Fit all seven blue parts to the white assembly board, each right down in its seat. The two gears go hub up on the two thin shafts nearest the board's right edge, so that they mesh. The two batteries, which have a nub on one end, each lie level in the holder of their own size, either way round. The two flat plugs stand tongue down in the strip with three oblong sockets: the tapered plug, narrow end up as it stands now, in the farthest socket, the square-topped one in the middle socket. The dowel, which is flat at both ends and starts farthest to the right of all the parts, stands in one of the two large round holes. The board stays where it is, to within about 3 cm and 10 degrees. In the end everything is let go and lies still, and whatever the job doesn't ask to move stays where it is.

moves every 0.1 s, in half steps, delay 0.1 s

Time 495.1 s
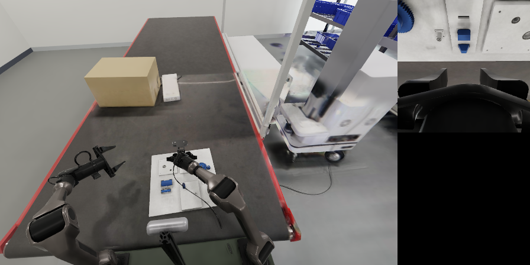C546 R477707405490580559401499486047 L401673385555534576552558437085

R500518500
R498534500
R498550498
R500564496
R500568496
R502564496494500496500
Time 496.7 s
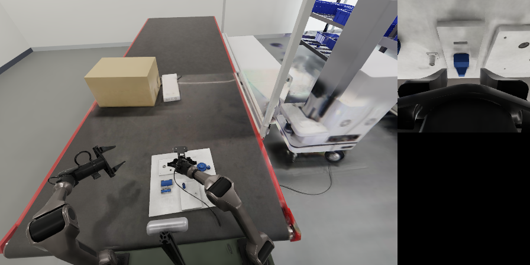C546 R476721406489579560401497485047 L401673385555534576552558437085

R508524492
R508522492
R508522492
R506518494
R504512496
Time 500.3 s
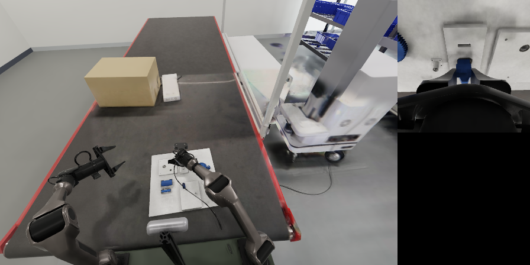C546 R477722405492591541401498486020 L401673385555534576552558437085

hold
R500504498
R498504498
R498504498
R498504496500498498490
R496506494500498496490
R498508492
R498510492
R498510494
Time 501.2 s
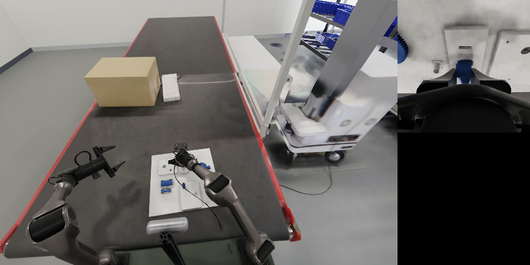C546 R478723405493591540401499486020 L401673385555534576552558437085

R500508496
R498510496
R498510496
R498508498
R496508498
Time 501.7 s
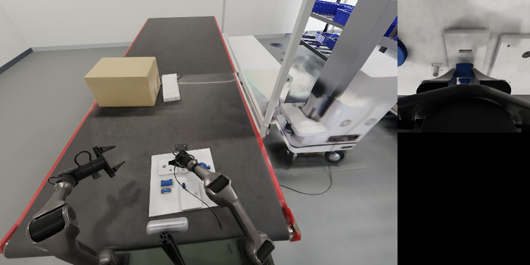C546 R478724405493591540401499486020 L401673385555534576552558437085

R496506498
R494506500
R494506500
R494506500
R496506498
R496506496
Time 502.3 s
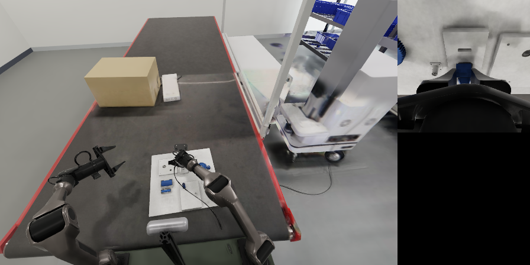C546 R477724405493591541401498486020 L401673385555534576552558437085

R496506496
R496506496
R496506496
R496506496
R498506496
R498506496
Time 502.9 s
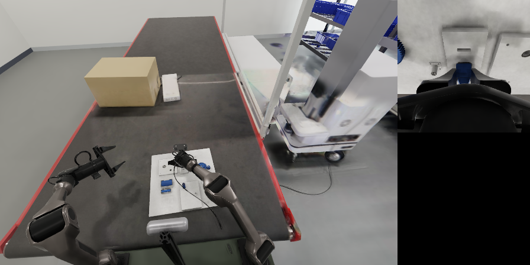C546 R477724405493591541401499485020 L401673385555534576552558437085

R500506498
R500504498
R500504498
R500504498
R500504498
hold
hold
R502504500
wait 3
R504500498496500498490
R508496500494502496490
R508496498496500496490
R510496497
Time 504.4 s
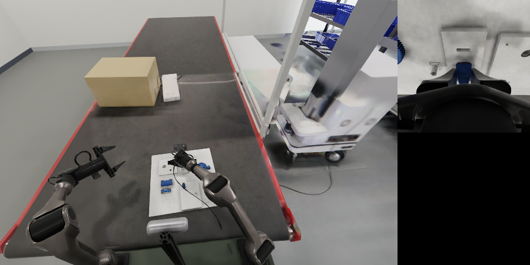C546 R477724405494591540401500486020 L401673385555534576552558437085

R508500496
R508502496
R506502496
R504502496
R502504498
R502502498
R500502498
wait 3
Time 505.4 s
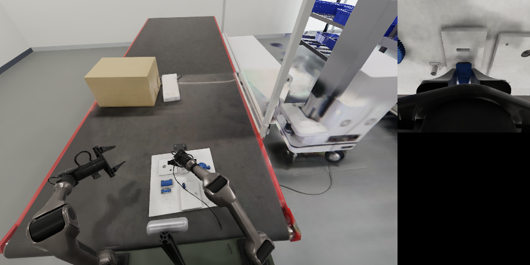C546 R477724405495592540401500486020 L401673385555534576552558437085

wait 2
R500502500500500500516
R500500500500500500516
R500500500500500500512
R500500500500500500500
R500500500
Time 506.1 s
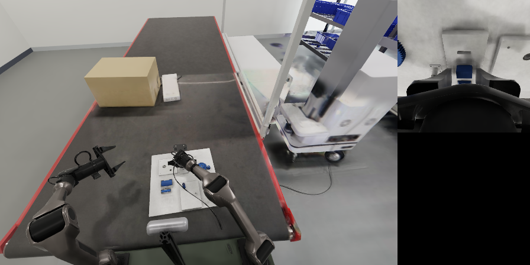C546 R477725405496592539401501486034 L401673385555534576552558437085

hold
hold
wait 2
R500494500
R500488500
R500480500
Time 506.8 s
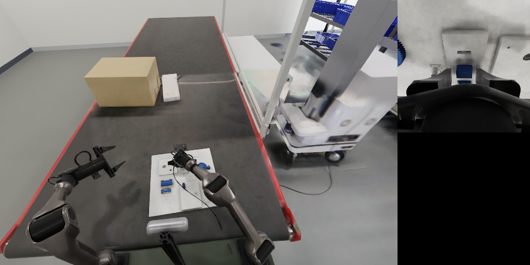C546 R477725405496592539401502486035 L401673385555534576552558437085

R500472500
R506454500
R510436505504502502500
R538432508506510504500
R563430513508516506500
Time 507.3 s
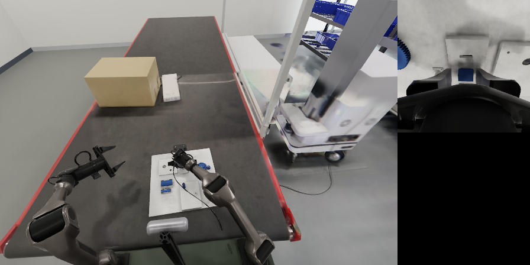C546 R479724402499594535401504486035 L401673385555534576552558437085

R559436517510516509500
R571448524510518507500
R591456525510520505500
R593454525512522507500
R591450525512522507500
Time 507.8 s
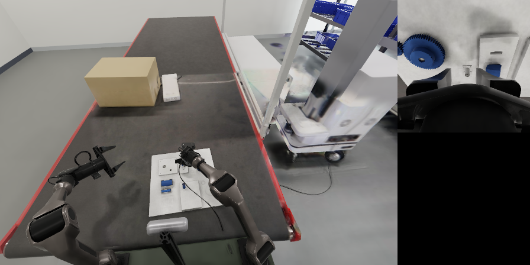C546 R493720402502594534400504497035 L401673385555534576552558437085

R589450523512522507500
R591454521512520507500
R565460519512514505500
R565462519512514505500
R573462518510516505500
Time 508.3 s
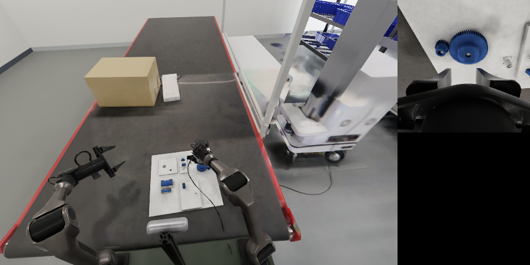C546 R509717403505594534400503508035 L401673385555534576552558437085

R587462519510520505500
R567464520510516505500
R567466518510516503500
R573466516510516503500
R587466517510520503500
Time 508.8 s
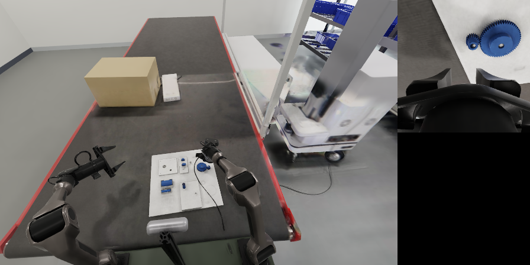C546 R522715403509594534402502519035 L401673385555534576552558437085

R567470518510516503500
R569470516510516503500
R567472516510514503500
R571472514510514503500
R565472515510514503500
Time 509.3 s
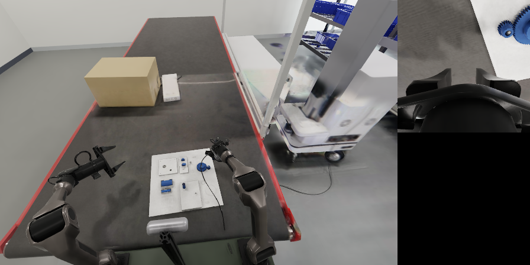C546 R536713404512594533404501529035 L401673385555534576552558437085

R547474515510510501500
R539476514508508500500
R533476512508506500500
R533476512508506500500
R531476512508506500500
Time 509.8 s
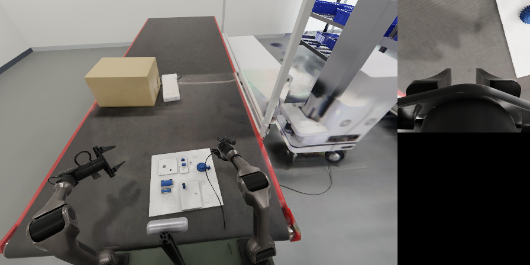C546 R543712404513594533406501535035 L401673385555534576552558437085

R529478512508504500500
R530478510508504500500
R528480509508504500500
R525478511508504500500
R519480511508504500500
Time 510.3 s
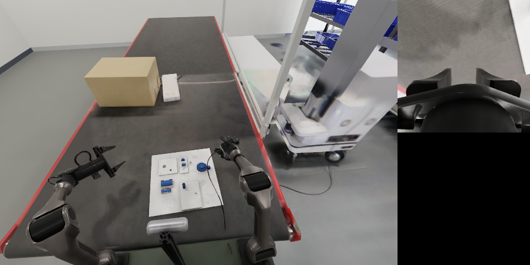C546 R547712404514594532407501537035 L401673385555534576552558437085

R513480511508502500500
R509480511508502500500
R509480511508502500500
R509480511508502500500
R509480511508502500500
R507482510508502500500
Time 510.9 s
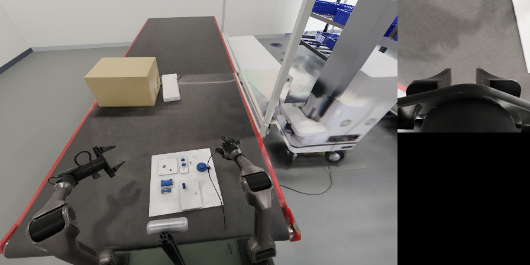C546 R548711405514593533407501538035 L401673385555534576552558437085

R506488508
R504494506
hold
hold
hold
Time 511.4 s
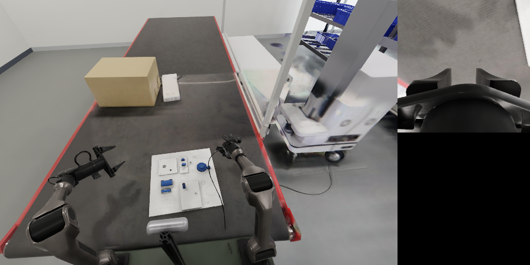C546 R549709406515592536408500538035 L401673385555534576552558437085

hold
R470500498502494500500
R442500499502488500500
R420500498504482500511
R404500497504478500511
R402500499504478500505
R430502498502486500500
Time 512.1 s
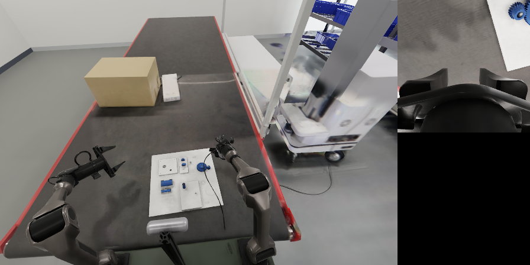C546 R535708405510591539404499528046 L401673385555534576552558437085

R432504500502486500500
R426506500502484500500
R412508499504482500500
R430506500502486500500
R428506500504484500500
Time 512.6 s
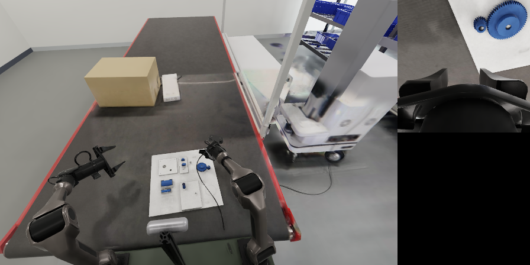C546 R520708405506590542402498518046 L401673385555534576552558437085

R424504502504484500500
R412504499504482498500
R430504500502486498500
R430504498502486498500
R426504496502484498500
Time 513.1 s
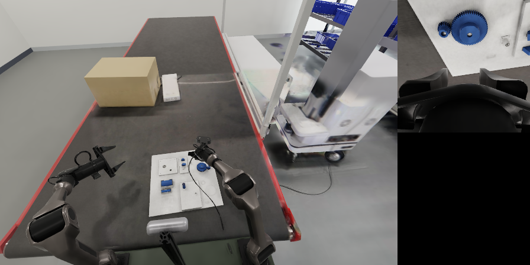C546 R506709405501589545400497507046 L401673385555534576552558437085

R416504496502482498500
R436504495502486498500
R436502495502484498500
R436502495502484498500
R432500496502484498500
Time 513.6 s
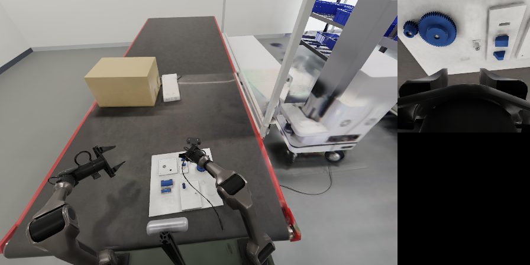C546 R492710405496588547400497497046 L401673385555534576552558437085

R436498493502486498500
R452498493500490498500
R462500494500490498500
R468502494500492498500
R472504495500492500500
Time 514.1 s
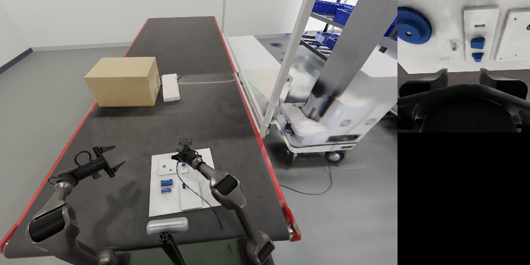C546 R483711405494587548401498490046 L401673385555534576552558437085

R472502495500494500500
R474500495500494500500
R474498495502494500500
R474498495500494500500
R478496495
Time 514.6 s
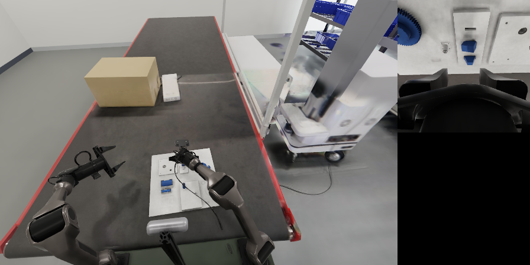C546 R479712405492587548401498487046 L401673385555534576552558437085

R484494497
R490494495
R492492496
R492492494
R492492494
R494492496
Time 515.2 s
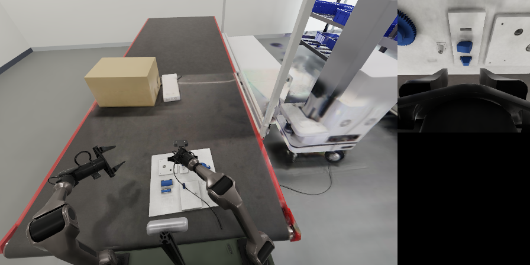C546 R478713405492588548401499486046 L401673385555534576551558437085

R494492498
R498494500
R498496500
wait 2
R500514500
R498530498502498500500
R498528498
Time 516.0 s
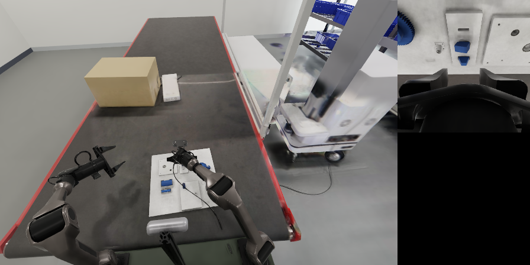C546 R477713404492588547401499485046 L401673385555534576551558437085

R498532502
R498532504
R498534504
R500530502
R500528502
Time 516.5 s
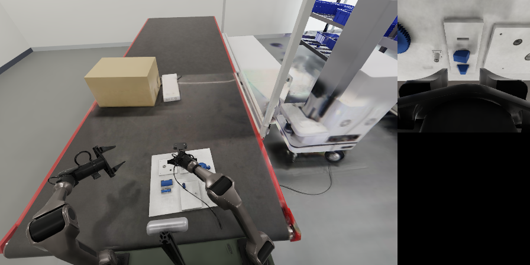C546 R477718404491587548401498485046 L401673385555534576551558437085

R500526502
R500528502
R500530502
R500530502
R500526500
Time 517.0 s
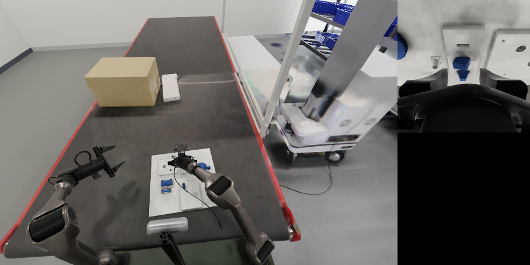C546 R477721404491587548401498485046 L401673385555534576551558437085

R500520500
R500516500
R500512502
R502512500
R502512500
R502512500
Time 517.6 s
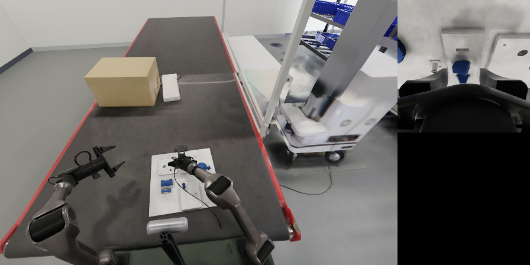C546 R477723404491587548401498485046 L401673385555534576551558437085

R500508500
R500506500
hold
hold
hold
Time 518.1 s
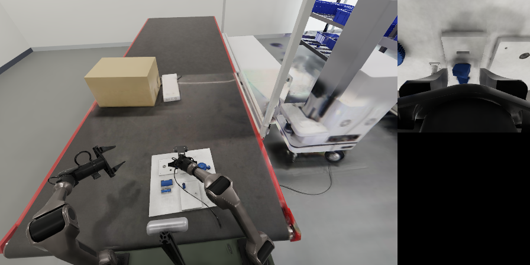C546 R477724404491587548401499485046 L401673385555534576551558437085

hold
R500500500500500500460
R500500500500500500460
R500500500500500500471
R500500500500500500481
R500500500500500500481
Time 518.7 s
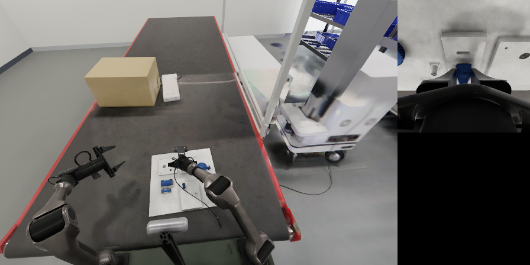C546 R477724404491587548401499485020 L401673385555534576551558437085

R500500500500500500481
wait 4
R502498502498500500490
R504494502496502500490
R502490504490502499490
R504488504486502499490
R504488502482502499490
R502488500480500501490
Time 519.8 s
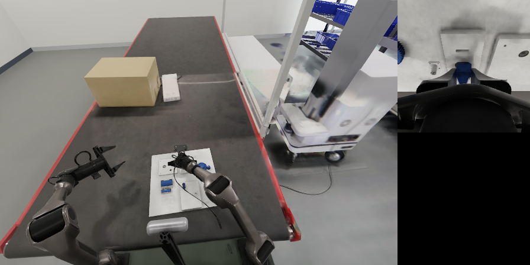C546 R477723404492590543401498486020 L401673385555534576551558437085

R502490498480500499490
R502492496480500499490
R502492494480500499490
R500490492482500501490
R502496494488500499490
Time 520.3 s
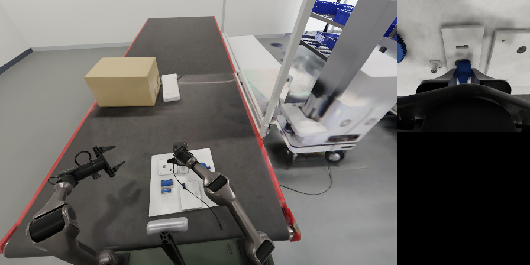C546 R477722405493594532401498486020 L401673385555534576551558437085

R504502498494498500490
R504504500
hold
hold
hold
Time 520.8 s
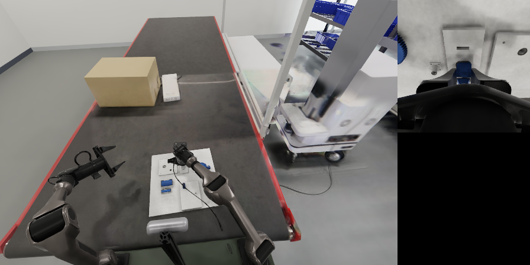C546 R477723404494595531401499486020 L401673385555534576551558437085

hold
hold
hold
hold
hold
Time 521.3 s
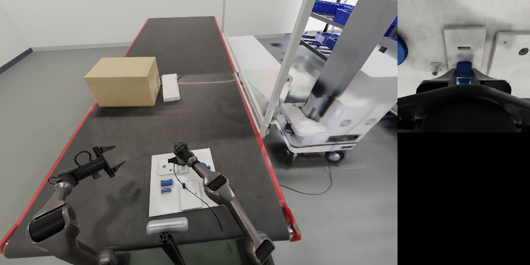C546 R477723405493595530401498486020 L401673385555534576551558437085

hold
R498500498
R496504496
R496504496
R496508496
R494504498
R494504498
R494502498
R496502498
R496504498
R496504498
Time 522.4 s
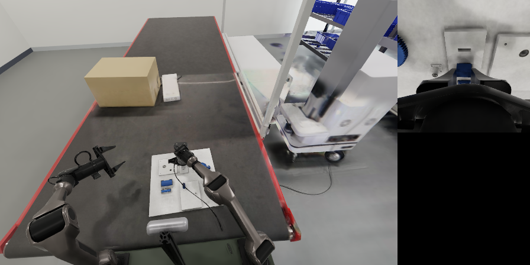C546 R477724404493595529401498485020 L401673385555534576551558437085

R496504498
R496502498
R496502498
hold
hold
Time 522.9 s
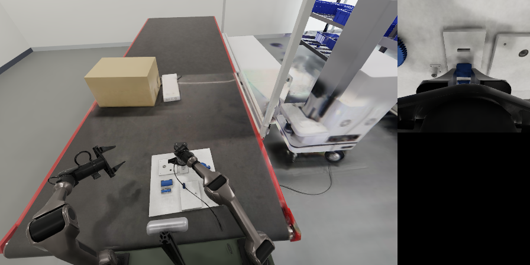C546 R477724404493595530401497486020 L401673385555534576551558437085

R498502500500498498516
R500502500500498498516
R500500500500500498512
hold
R506496504
R506498502
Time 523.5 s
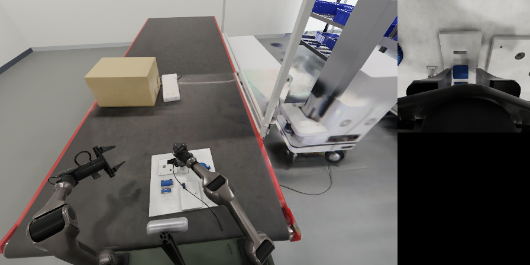C546 R476724404493595530401498485035 L401673385555534576551558437085

R506498502
R504498502
R504500502
hold
R504496502
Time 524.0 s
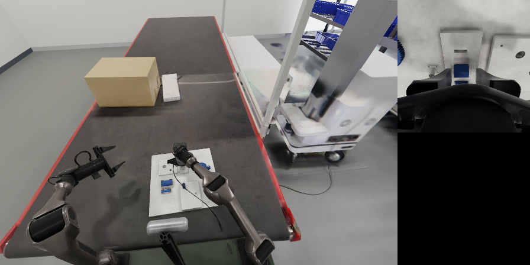C546 R476724404494595530401498485035 L401673385555534576551558437085

R502490500
R502480500
R500472500
R500466500
R500464500
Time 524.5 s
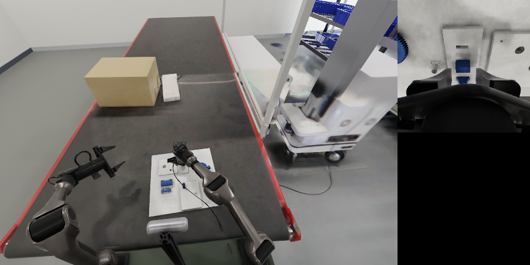C546 R477720404494595530401498486035 L401673385555534576551558437085

R500464498500496502500
R498462498
R498474498
R496480498
R496492496
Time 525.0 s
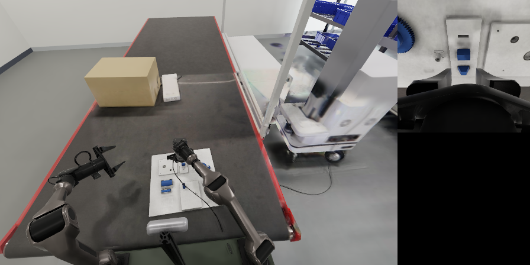C546 R477715405494595530401498486035 L401673385555534576551558437085

R494492498
R494492498
R496494498
hold
hold
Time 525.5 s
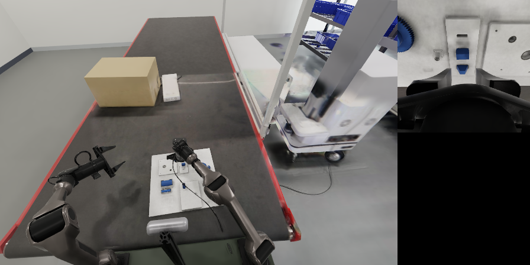C546 R477715404493595530401498485035 L401673385555534576551558437085

hold
R500490500504500502500
R500480500
R502464504508500504500
R506450508510502507500
R533458520508508504500
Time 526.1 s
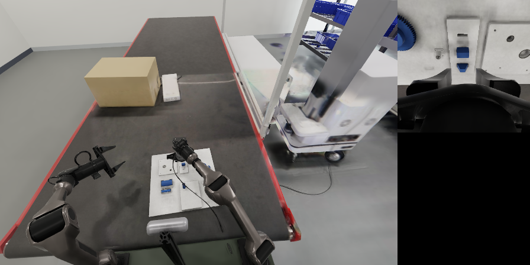C546 R477711404492595531401497485035 L401673385555534576551558437085

R561472529506514504500
R568486534504516502500
R576496532502518502500
R579498528502518500500
R581500528502518500500
